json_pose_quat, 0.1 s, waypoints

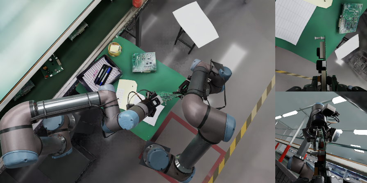R 376 -289 249, -50 82 29, 83 37 41, 4. L 290 -196 317, 56 -30 -77, 81 39 44, 28. Camera 65 -165 1467, 20 7 -98, 34 -94 1
{"right": {"position": [0.376, -0.289, 0.249], "rotation": [0.598, -0.170, -0.573, -0.534], "gripper": 0.004}, "left": {"position": [0.290, -0.196, 0.317], "rotation": [0.334, 0.549, 0.764, 0.045], "gripper": 0.028}}

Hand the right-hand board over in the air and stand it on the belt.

{"right": {"rotation": [0.598, -0.171, -0.573, -0.533], "gripper": 0.000}, "left": {"position": [0.293, -0.197, 0.310], "rotation": [0.330, 0.550, 0.766, 0.046]}}
